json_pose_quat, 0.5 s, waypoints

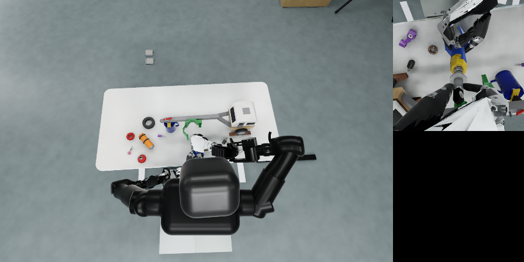R 293 1 199, 27 0 -96, 7 100 2, 14, tips -17 124 197, -18 158 214, -29 117 165, -49 121 160, -70 124 156. L 292 3 77, 94 -24 -23, -26 -97 -3, 32, tips 19 104 206, 21 167 209, 30 114 158, 51 119 153, 72 125 149. Camera 2 26 1207, 35 -1 -94, 0 -100 1
{"right": {"position": [0.293, 0.001, 0.199], "rotation": [0.135, 0.035, 0.990, 0.007], "gripper": 0.014, "thumb": [-0.017, 0.124, 0.197], "index": [-0.018, 0.158, 0.214], "middle": [-0.029, 0.117, 0.165], "ring": [-0.049, 0.121, 0.160], "little": [-0.070, 0.124, 0.156]}, "left": {"position": [0.292, 0.003, 0.077], "rotation": [0.069, 0.777, -0.111, 0.616], "gripper": 0.032, "thumb": [0.019, 0.104, 0.206], "index": [0.021, 0.167, 0.209], "middle": [0.030, 0.114, 0.158], "ring": [0.051, 0.119, 0.153], "little": [0.072, 0.125, 0.149]}}

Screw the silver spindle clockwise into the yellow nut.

{"right": {"position": [0.293, 0.001, 0.198], "rotation": [0.136, 0.143, 0.980, -0.009], "gripper": 0.000}, "left": {"rotation": [0.069, 0.778, -0.110, 0.615], "gripper": 0.000, "thumb": [0.019, 0.103, 0.206], "index": [0.021, 0.166, 0.209], "middle": [0.030, 0.114, 0.157]}}
